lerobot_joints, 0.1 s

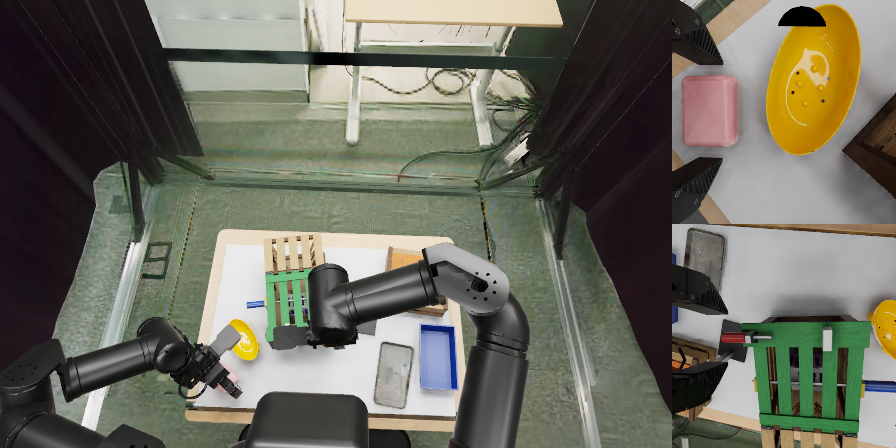R joints -108 -16 110 -119 -109 73 -25, 343 -37 225, 27 -6 -96, 95 15 26, 56. L joints -63 72 -102 -119 90 54 27, 236 283 9, 1 -1 -100, -64 -77 0, 101. Camera 65 -44 1292, 47 2 -88, 4 -100 0
{"right_j1.pos": -108.1, "right_j2.pos": -15.7, "right_j3.pos": 109.7, "right_j4.pos": -119.1, "right_j5.pos": -108.6, "right_j6.pos": 72.5, "right_j7.pos": -25.5, "right_grip.pos": 52, "left_j1.pos": -63.2, "left_j2.pos": 72.4, "left_j3.pos": -102.4, "left_j4.pos": -118.7, "left_j5.pos": 89.8, "left_j6.pos": 53.9, "left_j7.pos": 27.0, "left_grip.pos": 93}

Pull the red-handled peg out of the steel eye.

{"right_j1.pos": -108.1, "right_j2.pos": -15.7, "right_j3.pos": 109.7, "right_j4.pos": -119.1, "right_j5.pos": -108.6, "right_j6.pos": 72.5, "right_j7.pos": -25.5, "right_grip.pos": 51, "left_j1.pos": -63.2, "left_j2.pos": 72.4, "left_j3.pos": -102.4, "left_j4.pos": -118.7, "left_j5.pos": 89.8, "left_j6.pos": 53.9, "left_j7.pos": 27.0, "left_grip.pos": 93}
